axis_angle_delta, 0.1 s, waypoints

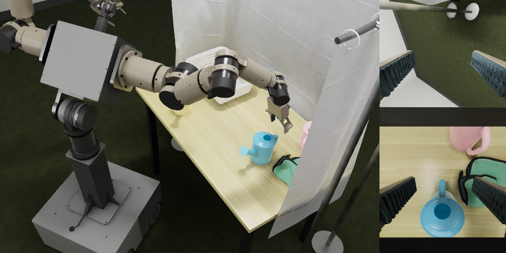R 359 -805 158, 23 -15 -96, -54 -84 0, 75. L 600 128 314, 60 -18 -78, -65 47 -60, 75. Base. Camera -847 -937 1349, 63 29 -72, 42 -91 0

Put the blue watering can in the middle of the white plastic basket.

right position: -0.5 -0.3 -0.4; gripper: 7.6
left position: 0.0 0.1 0.0; rotation: 0.27 0.81 -0.52 0.4; gripper: 7.6
base: 0.0 0.0 0.1
